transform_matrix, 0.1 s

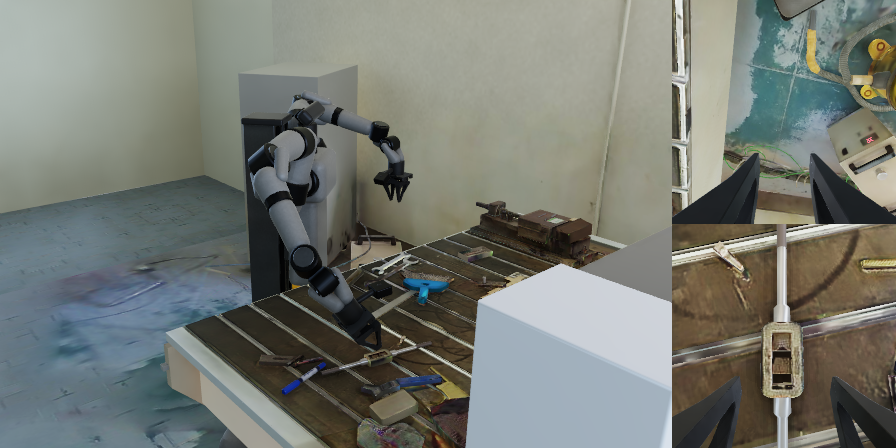R 312 -542 66, 44 34 -83, 61 -79 0, 56. L 268 306 141, 0 -1 -100, -89 45 -1, 31. Base. Camera 492 -1821 822, -19 92 -34, 98 20 0
right matrix: 0.653 0.614 0.444 0.312 0.509 -0.789 0.344 -0.542 0.561 0.002 -0.828 0.066; gripper: 0.056
left matrix: -0.449 -0.894 0.003 0.268 -0.894 0.449 -0.007 0.306 0.005 -0.006 -1.000 0.141; gripper: 0.031
base: 0.000 0.000 0.000

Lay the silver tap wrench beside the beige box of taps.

right matrix: 0.648 0.616 0.448 0.314 0.509 -0.788 0.348 -0.541 0.567 0.003 -0.824 0.067
left gripper: 0.032
